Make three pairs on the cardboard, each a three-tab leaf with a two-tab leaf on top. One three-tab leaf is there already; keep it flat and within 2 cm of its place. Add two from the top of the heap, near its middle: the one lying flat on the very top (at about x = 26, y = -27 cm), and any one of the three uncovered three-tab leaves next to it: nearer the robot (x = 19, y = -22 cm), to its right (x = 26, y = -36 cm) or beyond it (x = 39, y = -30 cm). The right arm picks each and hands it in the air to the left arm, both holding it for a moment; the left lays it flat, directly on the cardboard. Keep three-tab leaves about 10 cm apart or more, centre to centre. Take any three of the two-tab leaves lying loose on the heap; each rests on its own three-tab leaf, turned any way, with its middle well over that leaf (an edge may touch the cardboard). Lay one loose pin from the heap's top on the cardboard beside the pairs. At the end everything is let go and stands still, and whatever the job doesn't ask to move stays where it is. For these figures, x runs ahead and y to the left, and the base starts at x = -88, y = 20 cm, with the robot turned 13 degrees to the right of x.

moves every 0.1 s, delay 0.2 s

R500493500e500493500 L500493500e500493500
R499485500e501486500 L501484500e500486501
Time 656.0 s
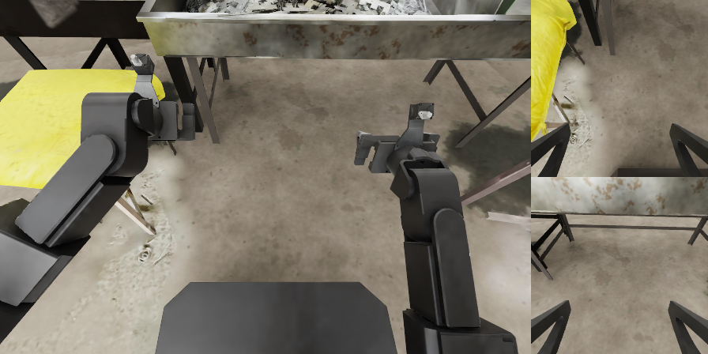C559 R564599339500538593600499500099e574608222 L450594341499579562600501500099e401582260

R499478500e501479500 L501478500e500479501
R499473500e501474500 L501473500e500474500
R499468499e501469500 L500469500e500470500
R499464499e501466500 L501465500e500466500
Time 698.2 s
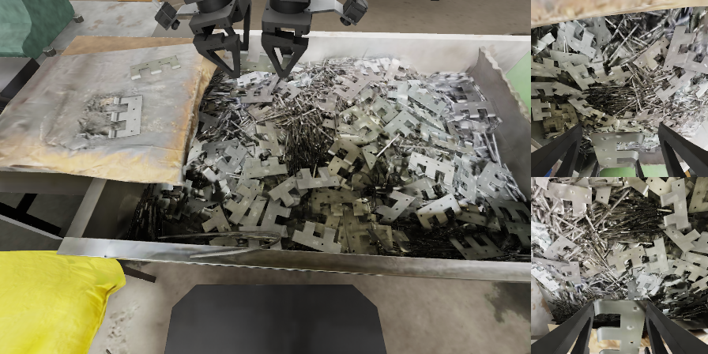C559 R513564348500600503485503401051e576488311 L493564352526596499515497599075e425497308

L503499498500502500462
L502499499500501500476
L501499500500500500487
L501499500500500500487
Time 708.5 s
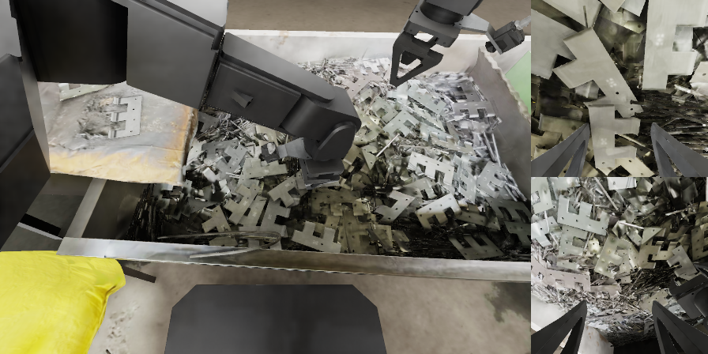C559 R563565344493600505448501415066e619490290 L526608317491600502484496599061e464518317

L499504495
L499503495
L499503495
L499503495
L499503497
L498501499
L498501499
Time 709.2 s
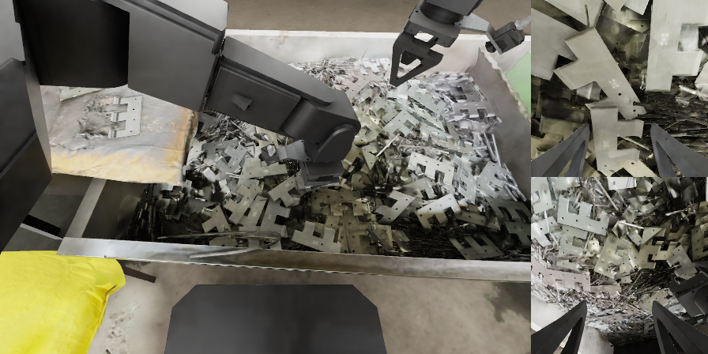C559 R563565344493600505448501415066e619490290 L526609317491600502484497599061e464519317

L499500500
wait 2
L500500499500500500476
L500500499500500500476
L500499499500501500486
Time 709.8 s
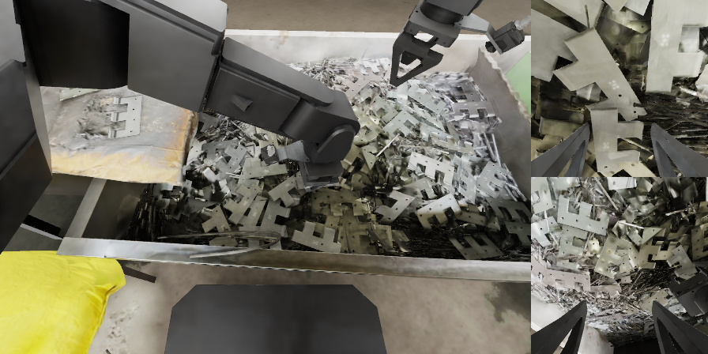C559 R563565344493600505448501415066e619490290 L526609317491600502484497599056e464519317

L500500499500501500487
L500500500500500500487
L500490499
L500480499
L497467500500498500490
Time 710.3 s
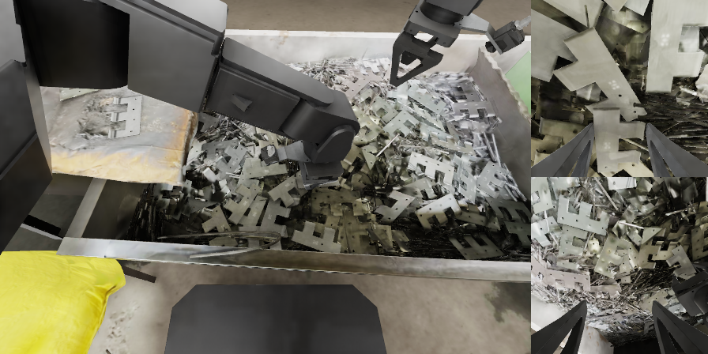C559 R563565344493600505448501415066e619490290 L526609317491600502484497599051e463518317

L496457504501495499490
L485455506502488498490
L474457504502483498490
L463458502501480499490e464459493
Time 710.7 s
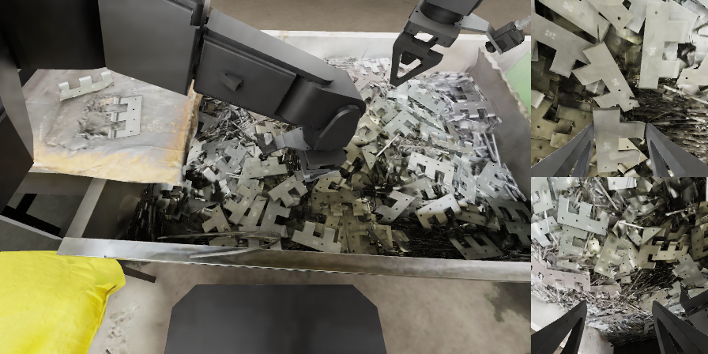C559 R563565344493600505448501415066e619490290 L523598317490599501477496597051e459511316

L460458502502478499490e463455489
L455458507505479500490
L451464502501477499490
L451466502501477498490
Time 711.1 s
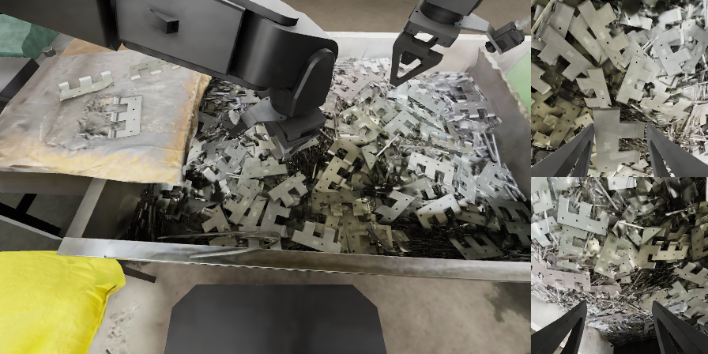C559 R563565344493600505448501415066e619490290 L508582320490600501447494584051e444498313

L453464504502478498490e458467475
L454468505503477499490e461468473
L450473509504477501490
L452485504502477499490
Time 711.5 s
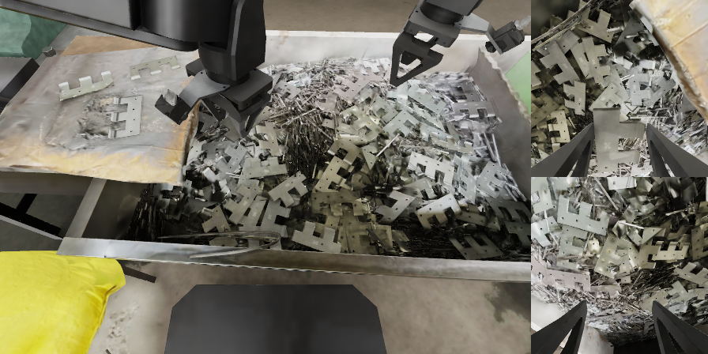C559 R563565344493600505448501415066e619490290 L488570321492600498420495560051e425490305

L451490504502475499490
L454492504501476499490
L454495506502476499490e470496475
L456497506502477499490e473498476
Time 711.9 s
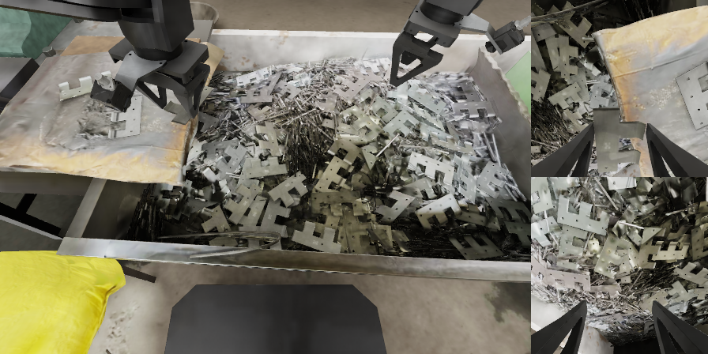C559 R563565344493600505448501415066e619490290 L467565323492600498404493528051e410487295

L456496508502478500490
L462501507502480499490
L465506508502481499490
L478515505500487499490
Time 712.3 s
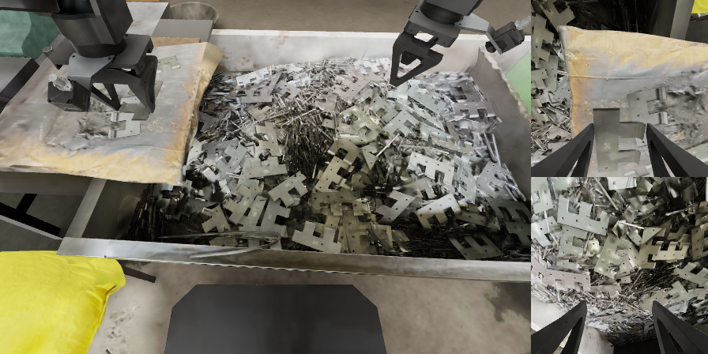C559 R563565344493600505448501415066e619490290 L450565324494600499400494498051e399488287

L488522503499492499490
L496518503500496499490
L498512503
L499504504
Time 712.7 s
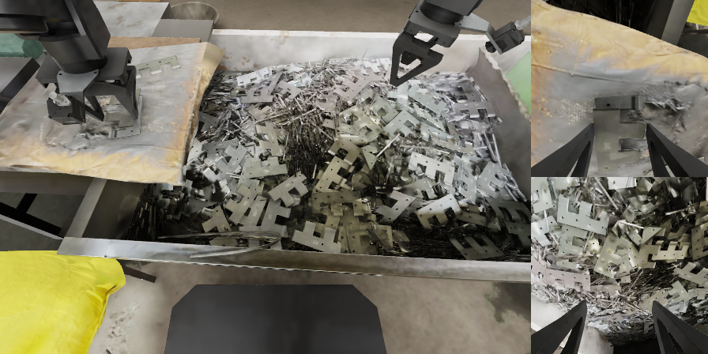C559 R563565344493600505448501415066e619490290 L442572325493600499402493484051e394493284

L499500503
L499497504
L499497504
L499497504
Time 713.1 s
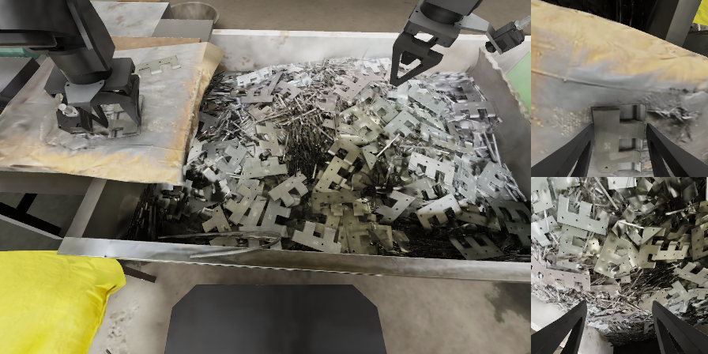C559 R563565344493600505448501415066e619490290 L442575324494600499402494483051e394495285

L499497504
L500497503
L500498502
L500498501
hold
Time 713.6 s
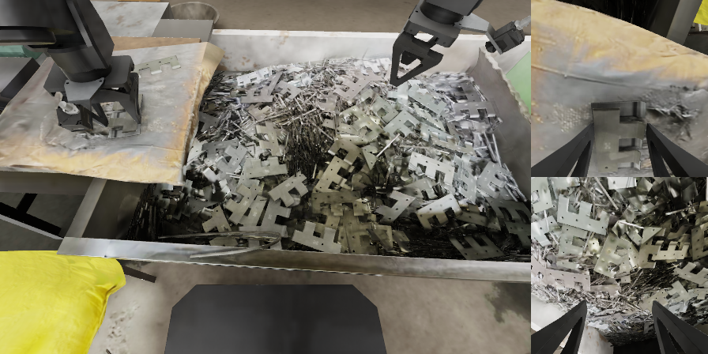C559 R563565344493600505448501415066e619490290 L442574325494600499402494482051e394495285

hold
L500500500499500500514
L500500500499500500512
L500500500500500500509
hold
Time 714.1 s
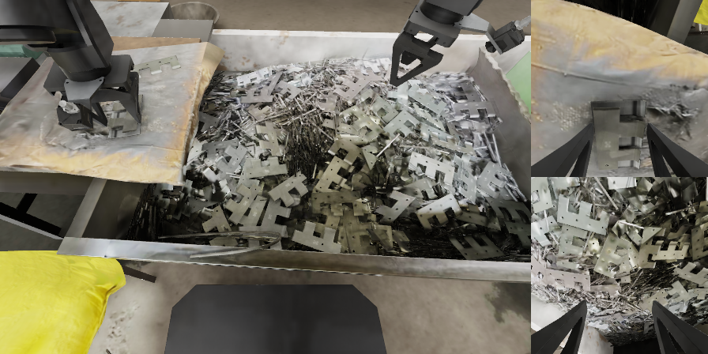C559 R563565344493600505448501415066e619490290 L442574326494600499402494482057e394495285

hold
hold
L502490499
L503480499
L513473499501505501500
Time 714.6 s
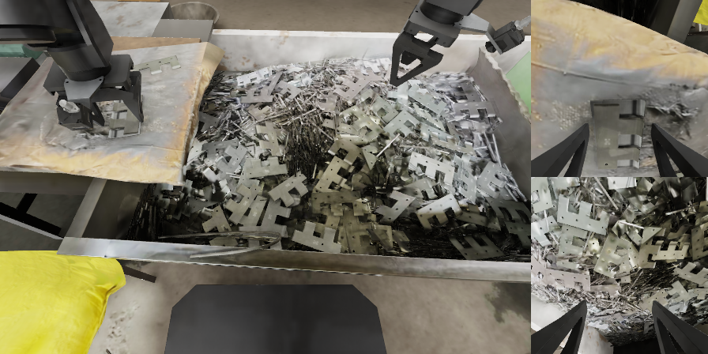C559 R563565344493600505448501415066e619490290 L442574325495600498402494481061e394495285

L524473496500509501500
L542485488498515502500
L553494485498518502500
L562499482497522502500
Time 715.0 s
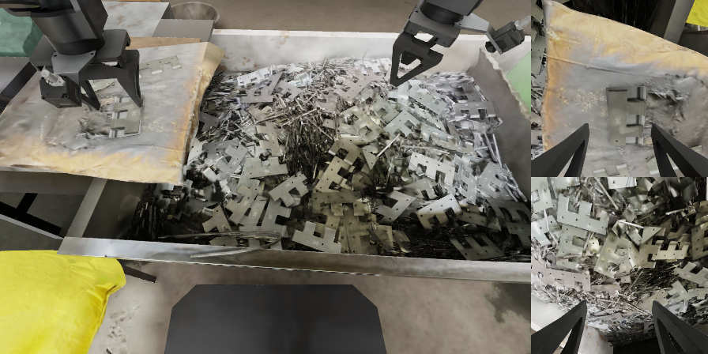C559 R563565345493600505448501415066e619490290 L447565325495600499401494486061e397489286

L566500481497523502500e552487534
L566507480496524502500e558490534
L563510484498525503500
L558522485497524503500
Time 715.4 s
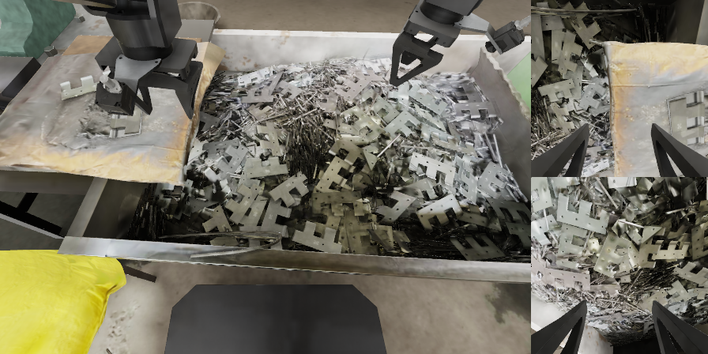C559 R563565344493600505448501415066e619490290 L471564319492600495401493513061e414486298

L556533485497524503500
L550542485496523503500
L547543488496523503500
L544539490497522504500e563516513
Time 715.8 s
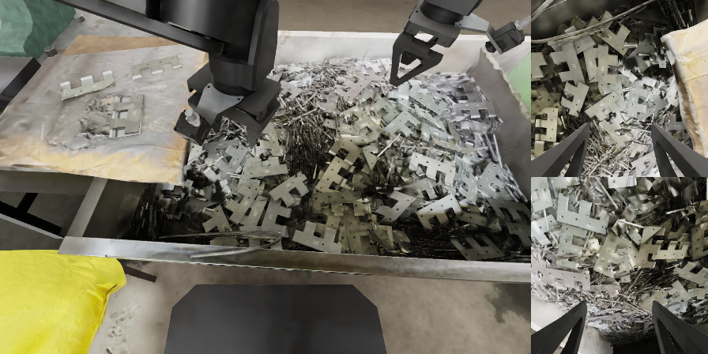C559 R563565344493600505448501415066e619490290 L494573312488599495412492547061e438488309

L545536491497521503500e562515508
L531536496499515502500
L517541498500508502500
L503538498500503502500
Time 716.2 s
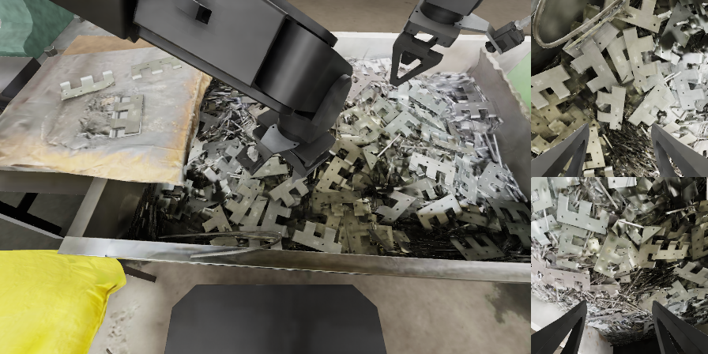C559 R563565344493600505448501415066e619490290 L513588308484599495432493573061e460495314

L498532500
L499522500e498527503
L499517500e495525503
L501510497
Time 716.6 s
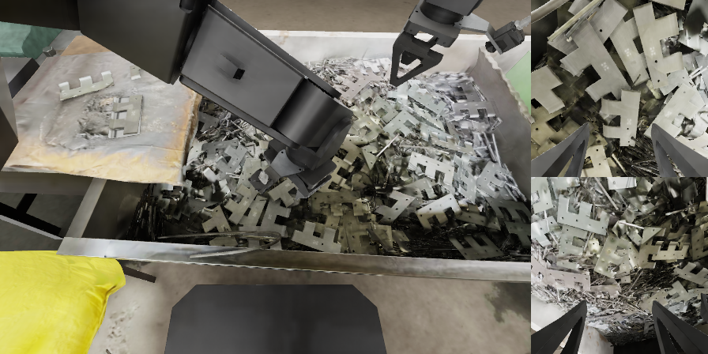C559 R563565344493600505448501415066e619490290 L514601307482598496436491576061e466505316

L500502503
L501499505
L501498504
L501498504
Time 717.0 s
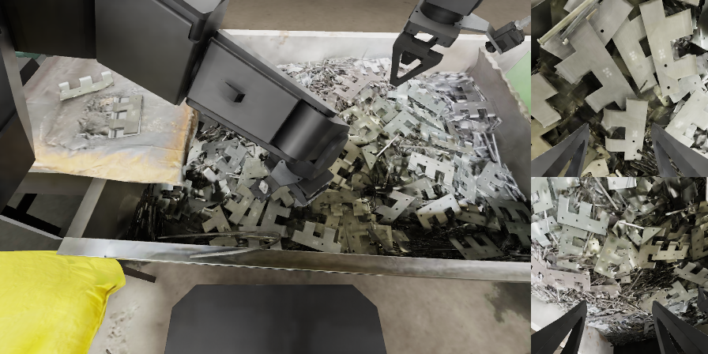C559 R563565344493600505448501415066e619490290 L514605306481598494436492576061e466511316

L501499503
L500499502
hold
hold
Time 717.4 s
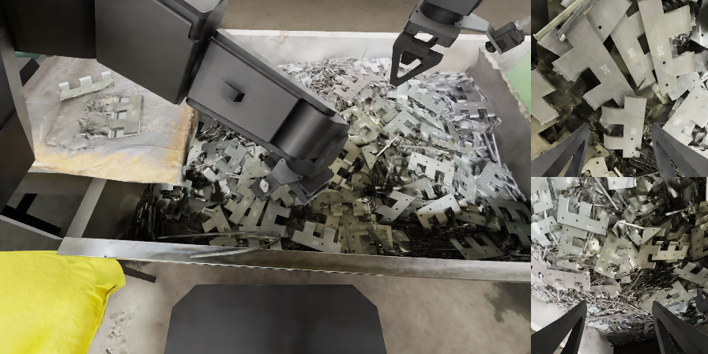C559 R563565344493600505448501415066e619490290 L515605306482598495436492576061e465511316

hold
L500506502501501499500
L500512504502502498500
L497516502
L494520498
L495516498e494523501
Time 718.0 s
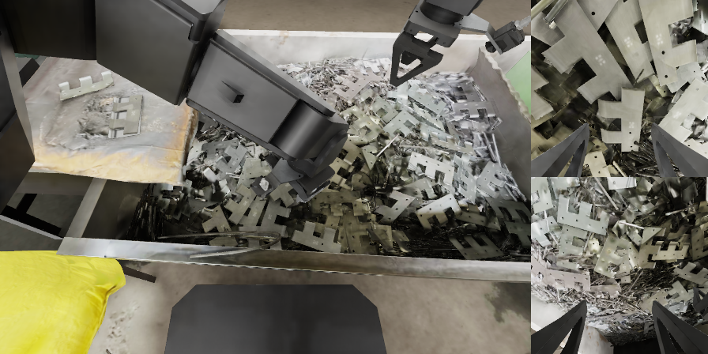C559 R563565344493600505448501415066e619490290 L516606308484599498437491577061e465512316

L495512499e492522500
L497509495498498500500
L500503497
L501501498
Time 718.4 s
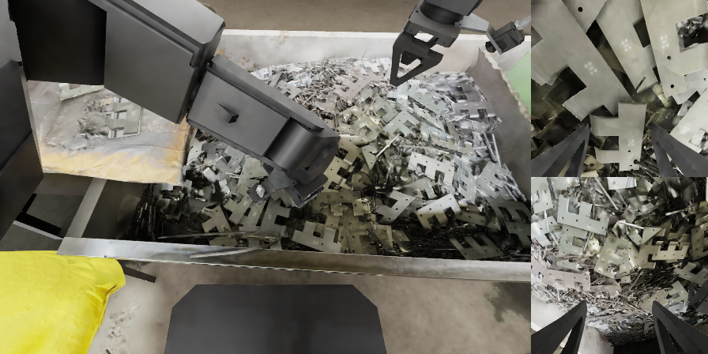C559 R563565344493600505448501415066e619490290 L514612308483599498437491577061e463518317

L501501498
L501501498
L502501498
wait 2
L500501499499500500484
L500500499499500500484
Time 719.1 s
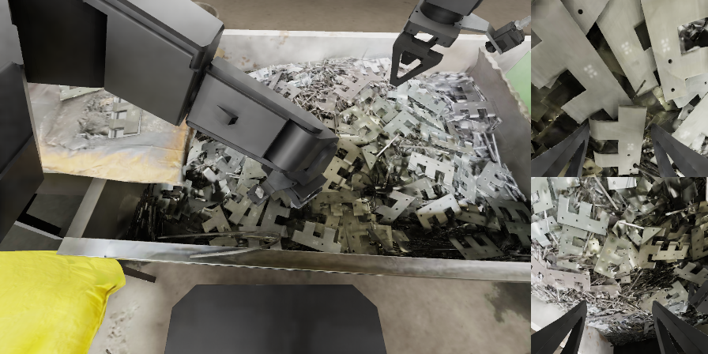C559 R563565344493600505448501415066e619490290 L513612308483599498437490577061e463519317

L500500500500500500491
L500500500500500500493
L500500499500500500493
L500500500500500500493
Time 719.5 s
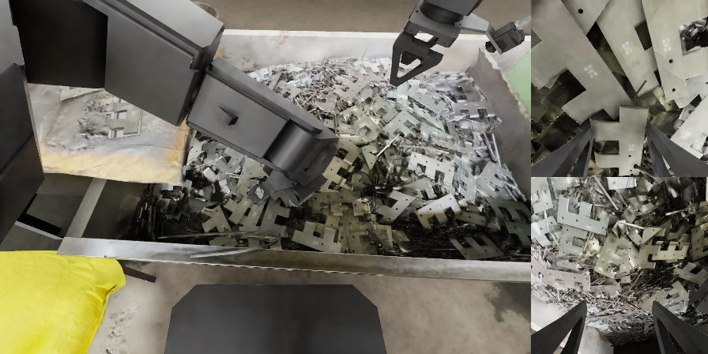C559 R563565344493600505448501415066e619490290 L513612308483599498437491577052e463518317

L500490499
L501481500
L501468502
L500458504
L492453508500504498486
L483452512500505497490e466462495
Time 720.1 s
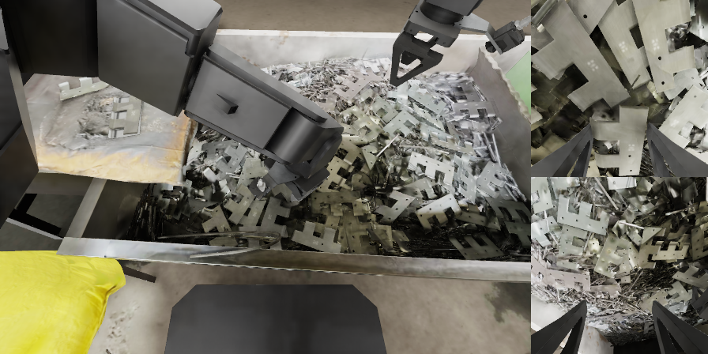C559 R563565344493600505448501415066e619490290 L514605309482598498436490576052e461514317

L472450519501504497490e455459491
L468450522501505496490
L463452527502505496490
L461456530502505496490
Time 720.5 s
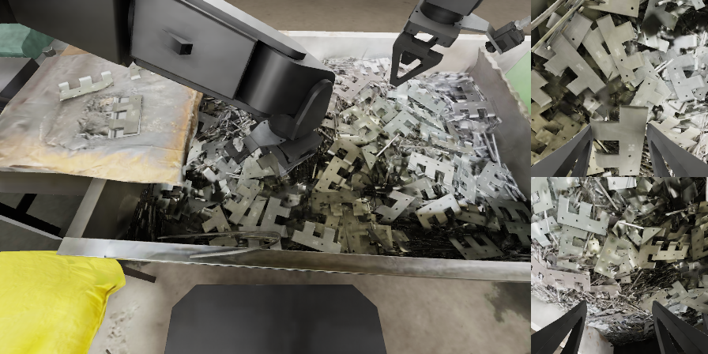C559 R563565344493600505448501415066e619490290 L506588315485599497441494580052e449500314

L458462531502505497490
L456464536502503497490e458473476
L453469541502502497490e461479476
L449474543503501498490
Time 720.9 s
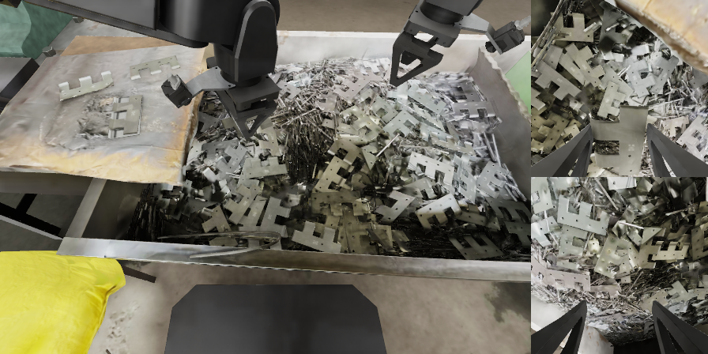C559 R563565344493600505448501415066e619490290 L491573325490599498451497587052e430489307

L446485543502500497490
L445492542501500497490
L444495544502500498490
L444498544501500498490
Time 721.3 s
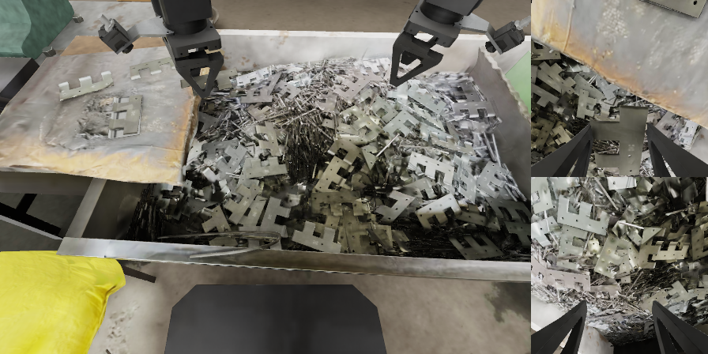C559 R563565344493600505448501415066e619490290 L476565337494600499457499590052e417485300

L447501540501500498490
L448501540501499499490
L456504533501499498490
L462509530502498498490
